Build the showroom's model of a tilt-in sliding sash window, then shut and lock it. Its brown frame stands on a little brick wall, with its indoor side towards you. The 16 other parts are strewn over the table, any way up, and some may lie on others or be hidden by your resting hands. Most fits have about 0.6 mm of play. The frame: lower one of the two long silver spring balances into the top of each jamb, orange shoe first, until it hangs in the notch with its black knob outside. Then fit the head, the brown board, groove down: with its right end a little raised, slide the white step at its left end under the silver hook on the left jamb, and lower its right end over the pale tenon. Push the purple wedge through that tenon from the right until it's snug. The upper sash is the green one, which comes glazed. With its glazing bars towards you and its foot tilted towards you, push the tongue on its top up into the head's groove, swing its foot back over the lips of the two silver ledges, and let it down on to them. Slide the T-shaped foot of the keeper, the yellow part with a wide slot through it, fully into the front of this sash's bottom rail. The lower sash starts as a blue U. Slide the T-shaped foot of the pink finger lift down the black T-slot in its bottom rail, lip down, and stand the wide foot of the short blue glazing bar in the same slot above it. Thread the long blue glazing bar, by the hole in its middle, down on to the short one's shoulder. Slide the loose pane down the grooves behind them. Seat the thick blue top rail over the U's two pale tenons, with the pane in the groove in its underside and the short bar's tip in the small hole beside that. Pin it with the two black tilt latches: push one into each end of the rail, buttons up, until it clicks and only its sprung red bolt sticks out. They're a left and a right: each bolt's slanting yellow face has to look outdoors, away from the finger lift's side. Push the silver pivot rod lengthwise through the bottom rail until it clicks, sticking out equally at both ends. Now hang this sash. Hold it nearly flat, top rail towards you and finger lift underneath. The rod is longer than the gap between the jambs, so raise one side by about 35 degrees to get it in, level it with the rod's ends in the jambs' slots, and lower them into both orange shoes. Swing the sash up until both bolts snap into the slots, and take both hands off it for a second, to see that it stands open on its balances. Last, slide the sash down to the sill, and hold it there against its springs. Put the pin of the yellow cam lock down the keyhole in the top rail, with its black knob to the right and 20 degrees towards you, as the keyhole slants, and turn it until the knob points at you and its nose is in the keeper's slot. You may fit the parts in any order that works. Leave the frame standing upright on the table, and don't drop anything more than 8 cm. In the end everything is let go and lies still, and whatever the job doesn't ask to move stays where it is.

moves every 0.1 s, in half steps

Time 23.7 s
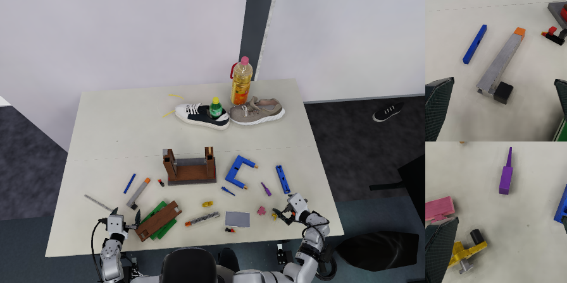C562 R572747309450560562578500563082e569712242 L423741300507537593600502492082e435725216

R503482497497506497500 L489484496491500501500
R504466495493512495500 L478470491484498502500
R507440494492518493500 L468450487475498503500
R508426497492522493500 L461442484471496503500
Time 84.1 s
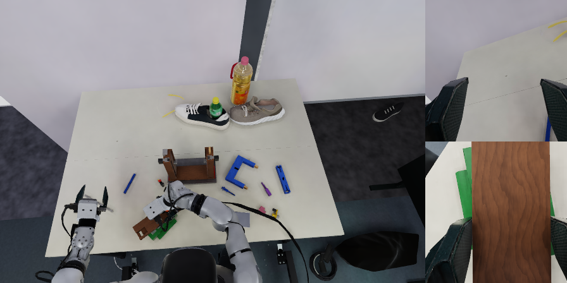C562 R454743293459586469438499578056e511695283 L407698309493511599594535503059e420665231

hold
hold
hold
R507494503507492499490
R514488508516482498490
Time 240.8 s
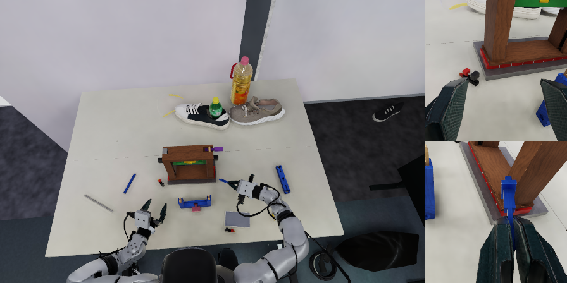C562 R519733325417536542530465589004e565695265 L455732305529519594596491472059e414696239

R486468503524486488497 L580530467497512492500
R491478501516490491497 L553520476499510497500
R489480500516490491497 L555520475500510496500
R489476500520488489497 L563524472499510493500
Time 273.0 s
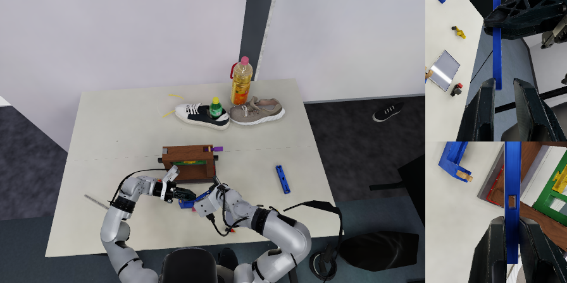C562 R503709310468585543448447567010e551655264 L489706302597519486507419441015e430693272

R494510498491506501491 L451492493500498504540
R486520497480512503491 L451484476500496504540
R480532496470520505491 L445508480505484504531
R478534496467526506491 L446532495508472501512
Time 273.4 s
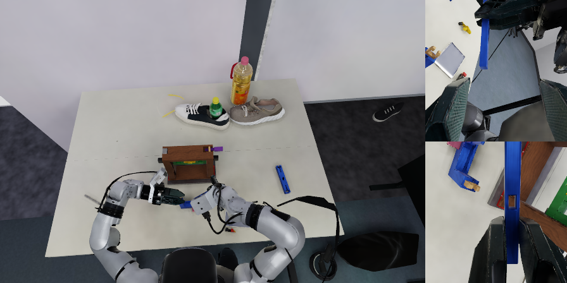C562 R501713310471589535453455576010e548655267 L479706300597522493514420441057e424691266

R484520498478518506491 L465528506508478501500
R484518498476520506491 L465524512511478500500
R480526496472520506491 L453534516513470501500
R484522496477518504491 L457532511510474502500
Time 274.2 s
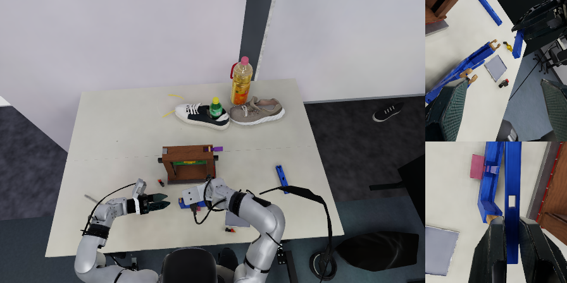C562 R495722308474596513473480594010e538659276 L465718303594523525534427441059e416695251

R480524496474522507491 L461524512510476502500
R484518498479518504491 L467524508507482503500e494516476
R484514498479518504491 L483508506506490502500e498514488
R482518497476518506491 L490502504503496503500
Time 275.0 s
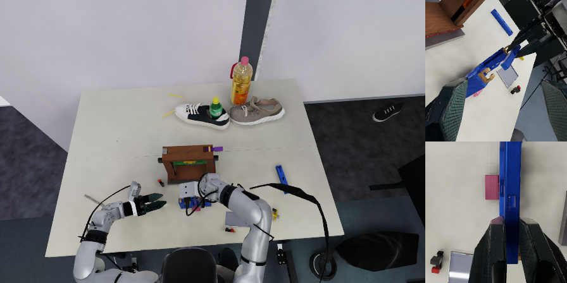C562 R491731307473596496490501599010e532666281 L461721304591522534539430441059e416697248

R496512500e503516508 L496504500
R496514499 L496504500
R497512501 L498504499
R499510504
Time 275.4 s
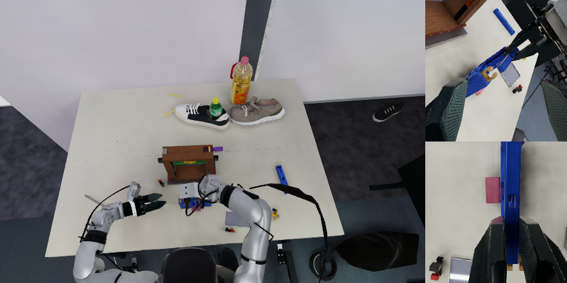C562 R491734307472596496491502600010e532668282 L460722304591523535540430441059e416697248

R497508501
R496502500
hold
hold
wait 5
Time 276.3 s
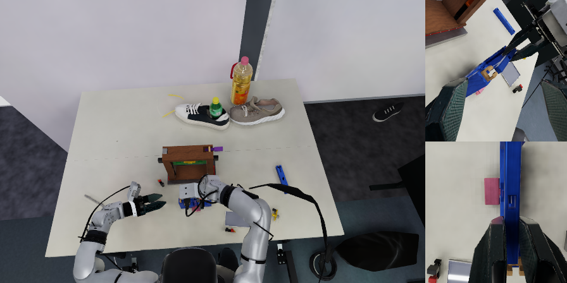C562 R491735307472596496491501600010e532669282 L460722304591523535540430441059e416697248

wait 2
R500502500
R502506501
R503508499499502497491
R503510499
R504508500
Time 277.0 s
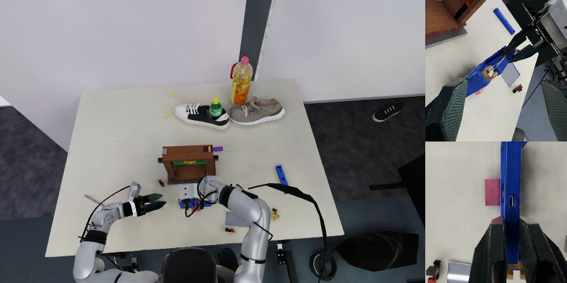C562 R490736307472596496490501600010e532669282 L460722304591523535540430441059e416697248

R504506500
R504504500
R504504500
R504504500
R504504500
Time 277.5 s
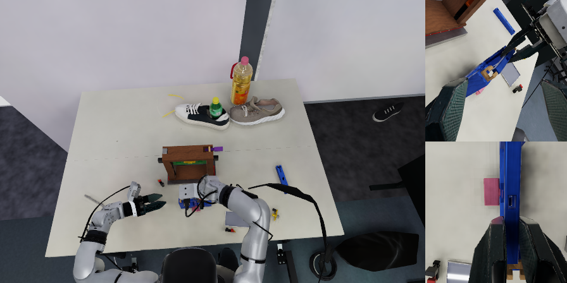C562 R490736307472596496491501600010e532669283 L460722304591523535540430441059e416697248

R504502500
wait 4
R500500500
R500502500
hold
R500504500
R500504500
R498504499
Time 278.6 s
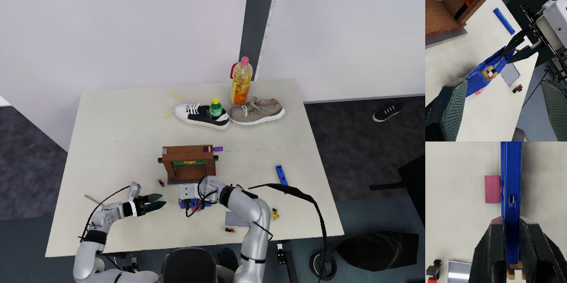C562 R491737307473596496491502600010e532670283 L460722304591523535540430441059e416697248

R498504499
R498504499
R498504499
R498504499
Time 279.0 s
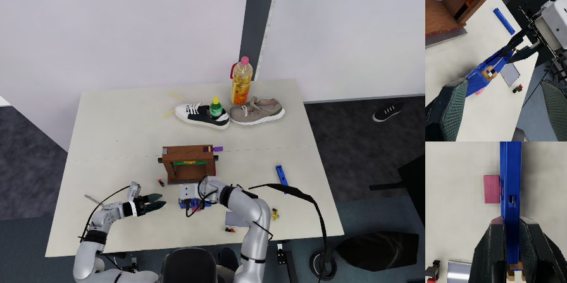C562 R491737307473596496492501600010e532670283 L460722304591523535540430441059e416697248

R498504499
R498504499
R498506499
R498508499
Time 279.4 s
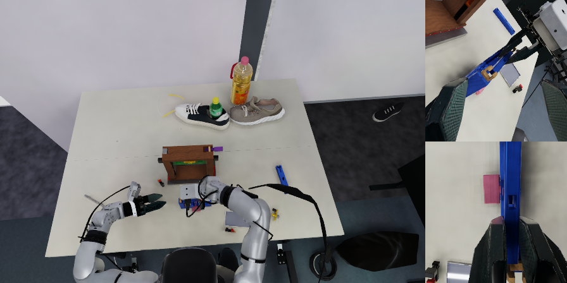C562 R491738307473596496492502600010e532670283 L460722304591523535540430441059e416697248

R496506499
R496504499
R496502499
R496502499
R496502499
R496502499
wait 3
R498514499
R498524499
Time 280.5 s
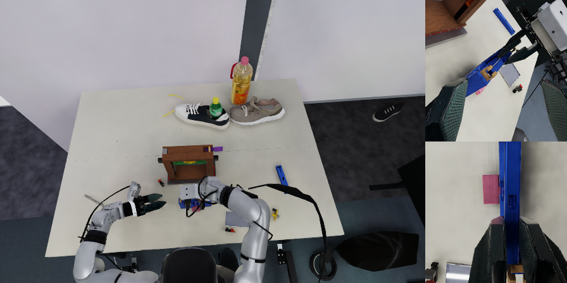C562 R491739307473596496491502600010e532671283 L460722304591523535540430441059e416697248

R499522497
R504516501
R502512505
R502516505
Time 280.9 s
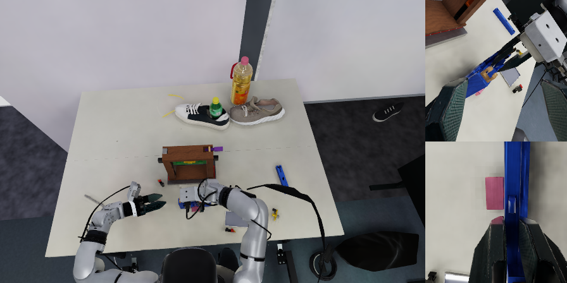C562 R491743306472596495491502600010e531673284 L460722304591523535540430441059e416697248

R504514506
R504508506
R505508504
R506510502
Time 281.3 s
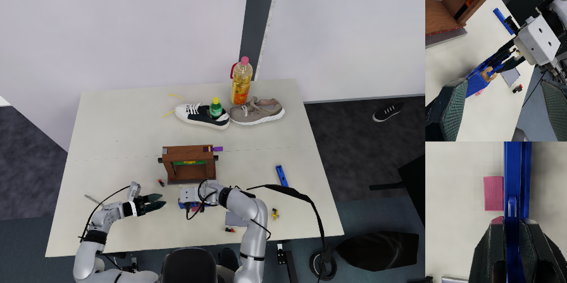C562 R491745306472596495491502600010e531675284 L460722304591523535540430441059e416697248

R504508501
R503502503
R504502501
R504502500
R504502500
R504502500
R504500500
R504502500
hold
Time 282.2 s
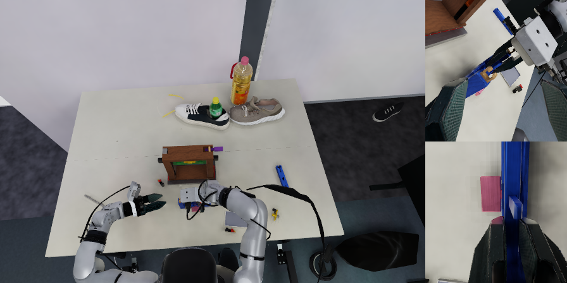C562 R491746307472596496491501600010e531675285 L460722304591523535540430441059e416697248

hold
R502500501
R500500500
R500500500500500500518
R498500499500500500518
R496498499499500502513
R495494502
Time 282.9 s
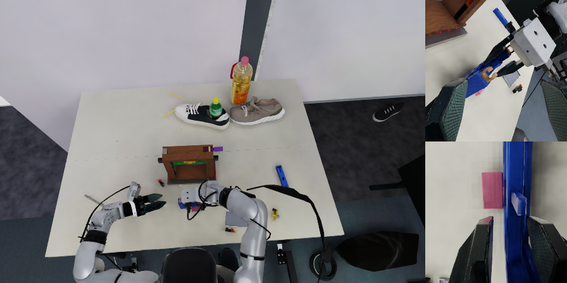C562 R491747306473596496491502600026e531676285 L460722304591523535540430441059e416697248

R493494501
R493494501
R495496502
R499480504
R505466504
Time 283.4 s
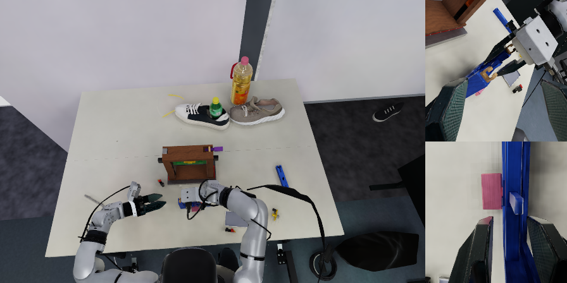C562 R491745307472596496491501600026e532675284 L460722304591523535540430441059e416697248

R510458502
R510460497
R535478505501502492540
R561494514504504484540
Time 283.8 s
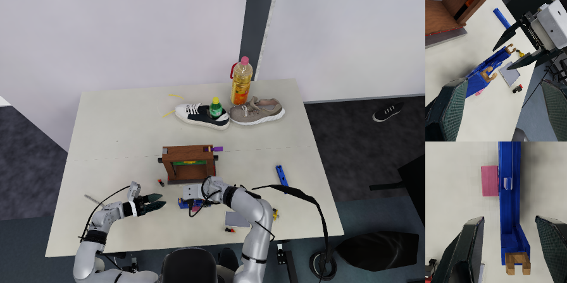C562 R493739308472596497492501600041e534671283 L460722304591523535540430441059e416697248

R571504518506504481540
R577506518506506479521
R581506518506506479509
R588506518504508478500
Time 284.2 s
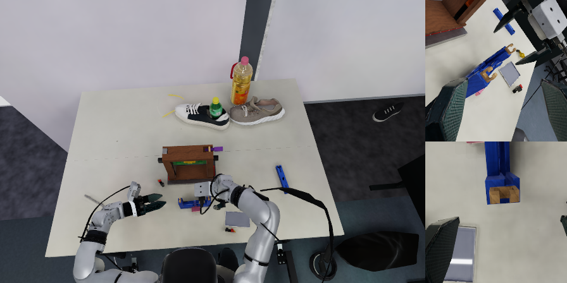C562 R508739311483599501497498600081e539669281 L460722304591523535540430441059e416697248

R562504512502504484500
R562504508502504484500e522504494
R572504508506504481500e528504490
R586506506505506476500
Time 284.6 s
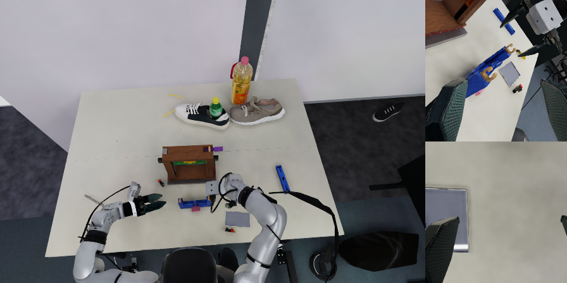C562 R519740313492600504500496600081e543669280 L460722304591523535540430441059e416697248

R558504502502502484500
R564512491501502481500
R571514483502502479500
R584518480501502477500
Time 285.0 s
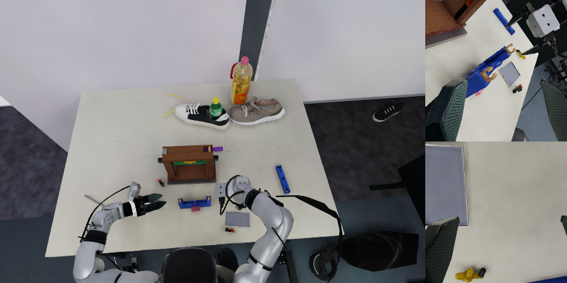C562 R531741311503600505501495600081e547669277 L460722304591523535540430441059e416697248

R557512486500500483500
R526522467499500493500
R503530449496500499500
R496534440493500501500
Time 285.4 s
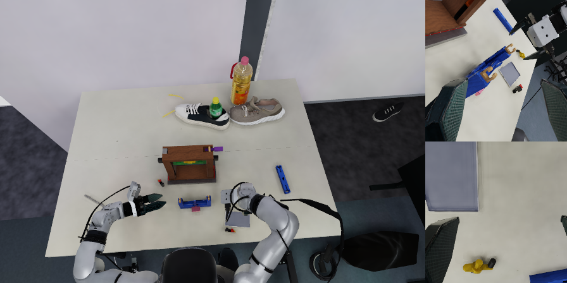C562 R536744307507600505501494600081e550669276 L460722304591523535540430441059e416697248

R495528448493500501500
R493520458494502504500
R492516462495504507500e517514494
R492514467495506507500e517514494
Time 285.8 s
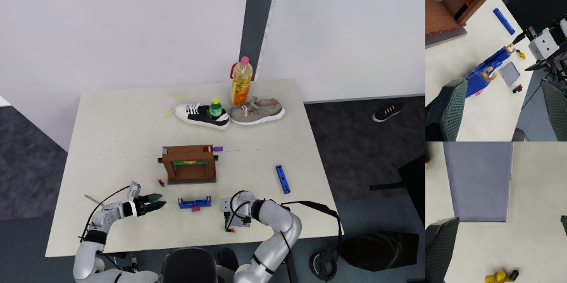C562 R535748299503600502503498600081e553670275 L460722304591523535540430441059e416697248

R492510473496504505500
R491508479
R494508478497502503500
R494508478497504503500
